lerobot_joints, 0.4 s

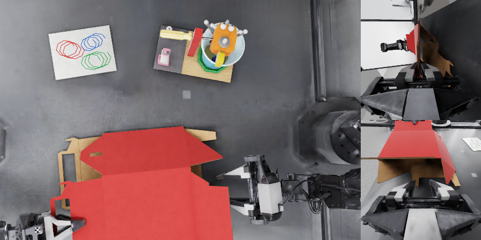R joints 41 4 71 46 -49 -16, -116 -160 50, -6 86 -50, 100 9 3, 43. L joints -63 16 59 109 74 -75, -178 158 92, 8 -98 -18, 0 18 -98, 2. Camera 1 -9 867, 6 -7 -100, -2 -100 7
{"right_j1.pos": 40.9, "right_j2.pos": 4.3, "right_j3.pos": 70.6, "right_j4.pos": 45.5, "right_j5.pos": -49.2, "right_j6.pos": -15.9, "right_grip.pos": 76, "left_j1.pos": -63.3, "left_j2.pos": 16.0, "left_j3.pos": 59.0, "left_j4.pos": 108.8, "left_j5.pos": 74.4, "left_j6.pos": -74.7, "left_grip.pos": 4}

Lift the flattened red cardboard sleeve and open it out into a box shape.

{"right_j1.pos": 38.9, "right_j2.pos": 7.8, "right_j3.pos": 68.4, "right_j4.pos": 41.9, "right_j5.pos": -50.8, "right_j6.pos": -13.1, "right_grip.pos": 78, "left_j1.pos": -63.3, "left_j2.pos": 16.0, "left_j3.pos": 59.0, "left_j4.pos": 108.8, "left_j5.pos": 74.4, "left_j6.pos": -74.7, "left_grip.pos": 0}
